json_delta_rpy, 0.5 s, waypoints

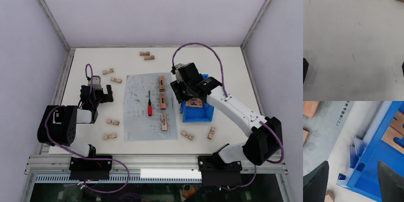R 286 -128 163, 52 25 -81, 48 -88 4, 46. L 379 286 47, 92 -6 -38, -5 -100 4, 87. Camera -173 1 948, 48 2 -88, 1 -100 -2

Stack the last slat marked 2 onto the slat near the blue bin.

{"right": {"position": {"x": 16.5, "y": -70.1, "z": -17.6}, "rotation": {"roll": -0.6, "pitch": 5.0, "yaw": 44.8}}, "left": {"position": {"x": 0.1, "y": -0.1, "z": 0.3}, "rotation": {"roll": -0.1, "pitch": 0.0, "yaw": -0.1}}}
